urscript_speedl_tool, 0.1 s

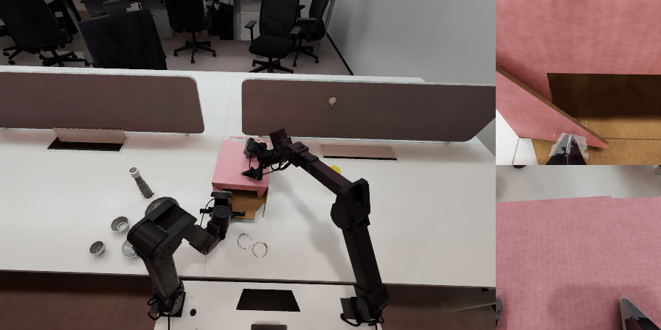R 5 684 569, -79 58 17, 21 -1 98, 87. L -80 782 459, 6 39 92, 100 1 -7, 0. Camera 817, 1 77 64, 100 -2 0

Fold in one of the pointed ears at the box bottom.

speedl(in_tool([0.000, 0.000, 0.000, 0.00, 0.00, 0.00]), a=5) # right
rq_move(0) # right
speedl(in_tool([-0.035, 0.056, -0.119, 0.00, 0.00, 0.00]), a=5) # left
rq_move(255) # left
